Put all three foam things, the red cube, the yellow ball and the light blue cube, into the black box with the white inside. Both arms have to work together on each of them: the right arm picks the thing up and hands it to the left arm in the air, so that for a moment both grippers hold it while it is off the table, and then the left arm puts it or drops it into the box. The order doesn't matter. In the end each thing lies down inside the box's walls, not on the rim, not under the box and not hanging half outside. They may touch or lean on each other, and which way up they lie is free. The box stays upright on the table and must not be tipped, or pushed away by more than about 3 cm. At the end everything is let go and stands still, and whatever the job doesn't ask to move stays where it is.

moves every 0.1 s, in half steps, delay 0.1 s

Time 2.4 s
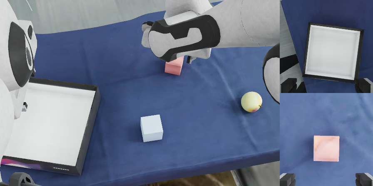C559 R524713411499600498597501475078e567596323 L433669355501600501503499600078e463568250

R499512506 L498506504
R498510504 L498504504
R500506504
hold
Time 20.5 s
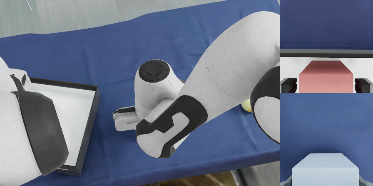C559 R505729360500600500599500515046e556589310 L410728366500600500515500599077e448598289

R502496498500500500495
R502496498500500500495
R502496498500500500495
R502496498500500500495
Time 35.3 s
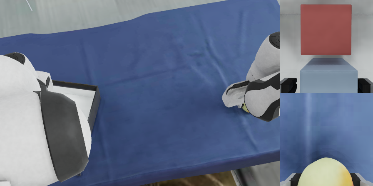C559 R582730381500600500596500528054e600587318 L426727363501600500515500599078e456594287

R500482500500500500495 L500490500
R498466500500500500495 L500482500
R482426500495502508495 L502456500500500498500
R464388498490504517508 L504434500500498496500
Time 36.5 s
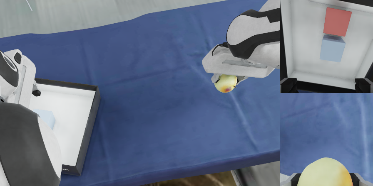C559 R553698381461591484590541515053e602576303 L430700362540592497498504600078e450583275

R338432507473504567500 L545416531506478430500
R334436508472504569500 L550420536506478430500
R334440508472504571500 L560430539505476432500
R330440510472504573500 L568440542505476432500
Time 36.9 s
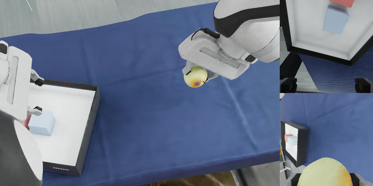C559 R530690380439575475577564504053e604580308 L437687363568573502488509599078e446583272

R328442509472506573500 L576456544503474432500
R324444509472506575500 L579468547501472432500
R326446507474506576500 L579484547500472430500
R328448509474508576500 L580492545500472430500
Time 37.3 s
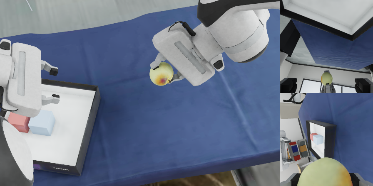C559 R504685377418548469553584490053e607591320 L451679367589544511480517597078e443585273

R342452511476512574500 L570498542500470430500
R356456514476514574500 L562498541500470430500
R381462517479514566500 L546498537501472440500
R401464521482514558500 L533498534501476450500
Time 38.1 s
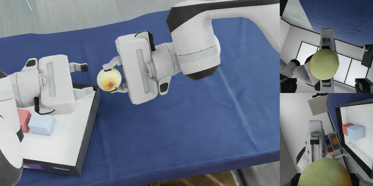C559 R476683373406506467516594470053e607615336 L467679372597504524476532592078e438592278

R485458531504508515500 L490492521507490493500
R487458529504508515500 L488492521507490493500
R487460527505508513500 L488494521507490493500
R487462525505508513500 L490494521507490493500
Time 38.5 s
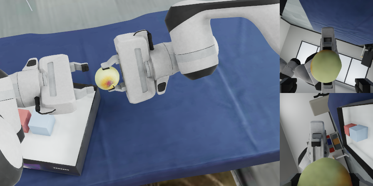C559 R475682374405505468515594470053e607617337 L467679372597503525475532592078e438592278

R490468521503506510500 L490496517507492495500
R495480513501504508500 L493502511504494496500
R499492508 L497504510
L499504506
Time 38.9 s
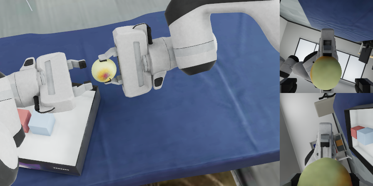C559 R473678377404501471510595471053e607617337 L466678373596500529473531591078e437592278

L501504506
R504500498 L502502504
R504498498
R502498498
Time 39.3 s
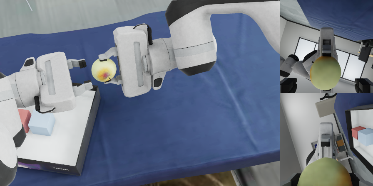C559 R473678377404500471509595471053e607618337 L466678374596499529473530591078e436593278

R502498496
R500498496
R502498496
R502500496
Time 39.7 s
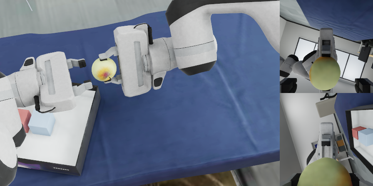C559 R473678377404500471508595471053e608618337 L466678374596500529472530591078e436593278

R502500496
R502500496
R502500496
R502500496
R502500496
R502500496
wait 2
L514498502
L528498503
L547498509
L559496512
L559496512
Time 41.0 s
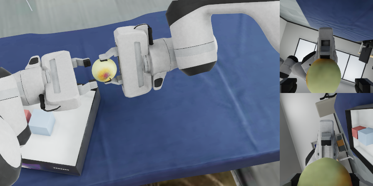C559 R474678377404500471508595471053e608618337 L471678376596500528473530591078e438593279

L551496510
L534496504
L520496502
L508496499
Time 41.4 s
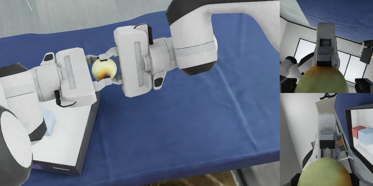C559 R474678377404500471509595471053e608617337 L478679378596500528474531591078e440593280

L502496496
L500496496502498500495
L500496496502498500495
L500496496502498500495
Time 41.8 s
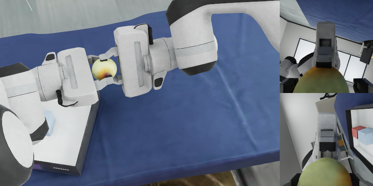C559 R474678377404500471509595471053e608617337 L478679378596500528473531591069e440593280

L500496496502498500495
L500496496502498500495
L500496496500498500495
L498496498500498500495
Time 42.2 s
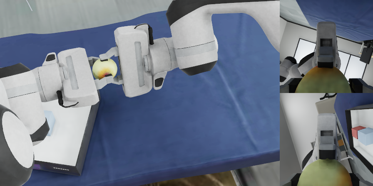C559 R474678377404500471509595471053e608617337 L479678378596500528473530591061e441592280

L498496498500498500495
L496496500500498500495
L498498500500500500495
L498498502500500500495
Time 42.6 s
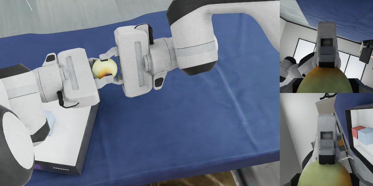C559 R474678377404500471509595471053e608617337 L479678377596500529472530591051e441592280

L496498502500500498495
L496498502500500498495
L496498502500500498495
L496498502500500498508
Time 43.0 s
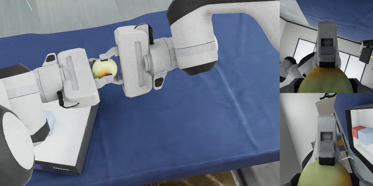C559 R474678377404500471509595471053e608617337 L479678377596501529472530591050e441592280

L496498502
L496498502
L496498502
L498498502
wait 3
R502502500500500500526
R504502500500500500526
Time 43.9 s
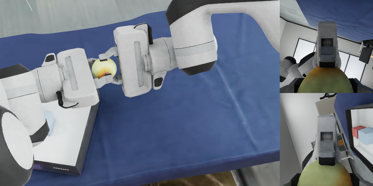C559 R473678377404500471509595471057e608617337 L478678377596500529472530591050e441592280

R514502504500500500516 L492500497
R521500508 L489502493500502502500
R543500515 L469506485500508518500
R562498519 L450506474502516534500
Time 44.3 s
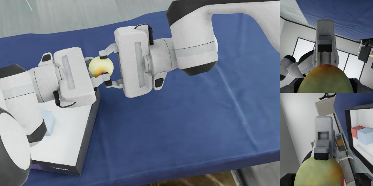C559 R474679377404500471509595471077e608617337 L476677378595500530471530591050e440591279

R580496523 L432508462502524555500
R590494524 L422508457503526567500
R592494522 L420514455504526575500
R591494518 L424522456503526579500
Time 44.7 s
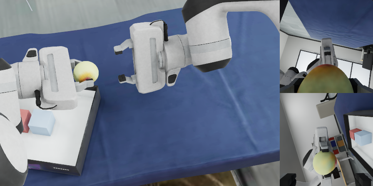C559 R485679381404499472508595470077e613616335 L465679373596519522474521594050e441589276

R583496515 L434540457501528581500
R573496512 L442554457503528581500
R555496508 L454570461503528579500
R540496502 L460580461504530577500
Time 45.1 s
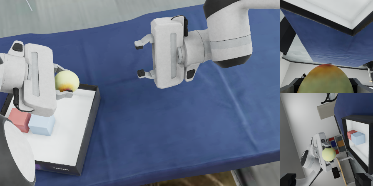C559 R497679385404499473507595470077e619613332 L454683368584553512480511597050e445584273

R522496498 L468588462506530577500
R513496495 L472592465506532577500
R507496495 L477592469508532577500
R507496495 L481590472508532577500
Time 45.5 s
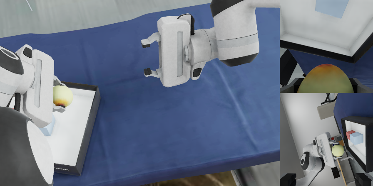C559 R500678385404499473508595470077e620612331 L448697365561579503490504599050e449583274

R507498495 L484588476508532577500
R506498497 L486588480506530577500
R506498499 L490586485506528573500
R504498498 L493586491506526571500
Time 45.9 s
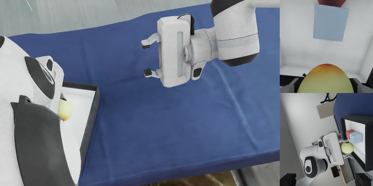C559 R500678385404500471509595471077e620612330 L445711362524597499506499600050e457584278

R504498500 L494578495504520553500
L498572498504514537500
L496558502504508521500
L492548501502506514500
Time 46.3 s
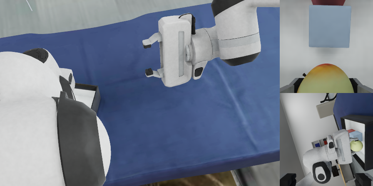C559 R501678385404500471509595471077e620612330 L445722360505600499513500599050e462587283

L492534503503504510500
L495524506503504508500
L499514508503506508500
L499508510503506508500
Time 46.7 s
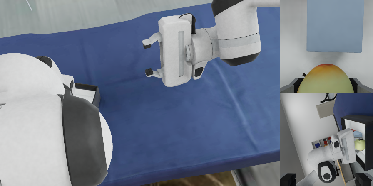C559 R501678385404500471509595471077e621612330 L444726360503600499513501599050e462590285

L499506510503506508500
L501504510503506508500
L501504510503506508500
L501506510503504508500
L501506508501504506500
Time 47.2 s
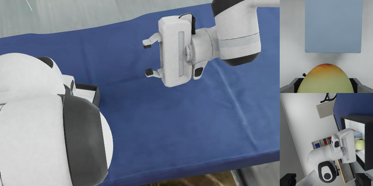C559 R501678385404500471509595471077e621612330 L444726360502600500515500599050e462590285

L502506504
L500504504
hold
hold
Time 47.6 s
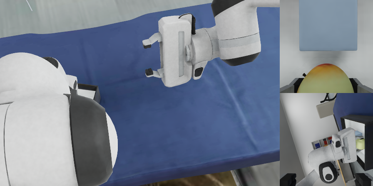C559 R501678385404500471509595471077e621612330 L444727361500600500516500599050e463591286

hold
hold
L500498498500498498528
L500496498500498498528
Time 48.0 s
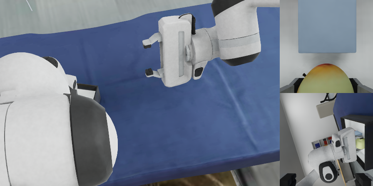C559 R501678385404500471509595471077e621612330 L444727361500600500516500599061e463591286

L500484498500500498517
L500474498
L500442498
L501412494
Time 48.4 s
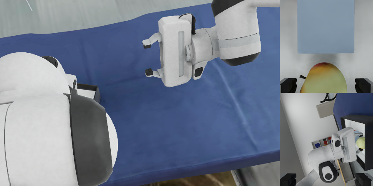C559 R501678385404500471509595471077e621612330 L444726362500600501515499599077e463589285

L503378490
L504356486
L506372481
L509396475
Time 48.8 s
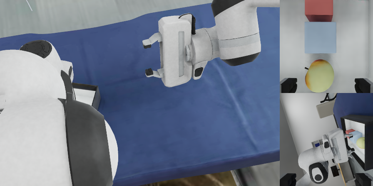C559 R501678385404500471509595471077e621612330 L443712364500600502516498599077e464584280

L509438469
L509470469
L509490471
L509496473
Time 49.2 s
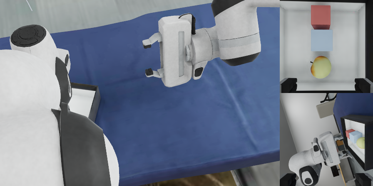C559 R501678385404500471509595471077e621612330 L443703364500600502515498599077e465579273

L509494477
L506492479
L506490483
L504488486
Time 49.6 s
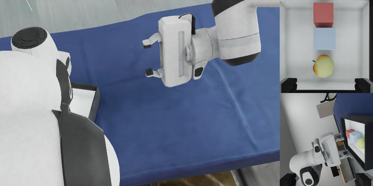C559 R501678385404500471509595471077e621612330 L444703362500600501515499599077e465579273

L501490492
L500494496
hold
hold
